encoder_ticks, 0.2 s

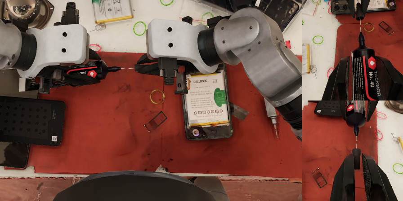R joints -50 -38 31 -8 20 41 66, 262 8 86, -6 79 -61, 100 6 -2, 9. L joints -53 70 -44 -10 -38 26 -63, 258 80 84, -1 -70 -71, -100 1 1, 30. Camera 94 -4 695, 19 0 -98, 1 -100 0
1475,1621,2403,1958,2271,2517,2795,9,1440,2840,1548,1933,1619,2343,1335,30

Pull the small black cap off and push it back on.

1469,1635,2409,1951,2266,2531,2781,0,1440,2840,1548,1933,1619,2343,1335,0
